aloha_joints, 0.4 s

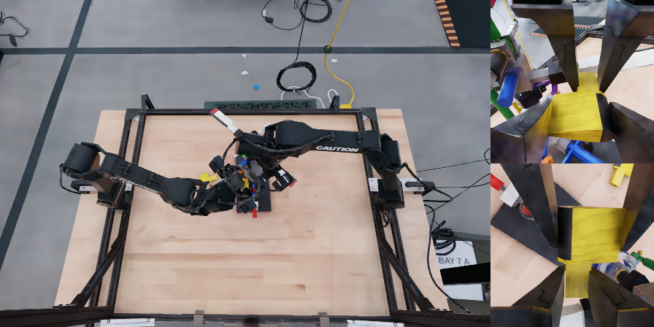R joints -5 115 114 -75 6 -45, 54 -28 191, 13 24 -96, 75 61 26, 17. L joints -13 99 63 0 -52 -12, 36 4 191, 66 -66 -36, -75 -60 -27, 40. Camera -300 -2 1023, 40 2 -92, 1 -100 -2
[-0.222, 1.724, 1.107, -0.006, -0.910, -0.216, 0.51, -0.083, 2.007, 1.997, -1.311, 0.109, -0.783, 0.21]

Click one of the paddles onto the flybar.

[-0.222, 1.724, 1.106, -0.006, -0.910, -0.216, 0.00, -0.084, 2.004, 1.992, -1.307, 0.109, -0.784, 0.42]
